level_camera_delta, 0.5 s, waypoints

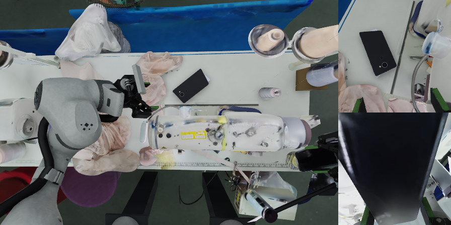R 388 602 -171, -57 76 -31, 26 -19 -95, 65. L -100 685 18, 65 76 1, 36 -29 -89, 88. Camera 909, -6 100 -6, 100 6 0

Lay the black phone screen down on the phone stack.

R318438509499500533460 L460459429523500453500
